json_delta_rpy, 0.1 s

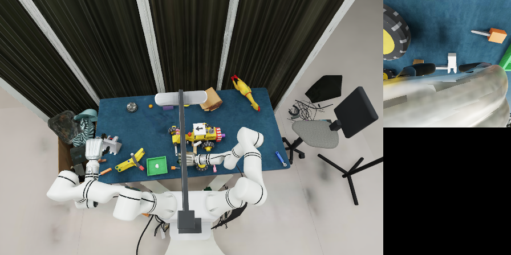R 302 18 53, 33 5 -94, -9 100 2, 37, tips -7 87 127, -20 120 149, -18 82 83, -33 77 73, -53 77 67. L 351 432 241, 58 -34 -74, 81 13 58, 42, tips -4 87 142, 13 125 161, 19 77 104, 39 77 99, 54 76 80. Camera -154 7 1356, 45 -3 -89, -6 -100 0

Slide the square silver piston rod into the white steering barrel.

{"right": {"position": {"x": 0.2, "y": 1.3, "z": -2.1}, "rotation": {"roll": -0.1, "pitch": -0.2, "yaw": 0.3}, "grip": 0.35}, "left": {"grip": 0.50}}
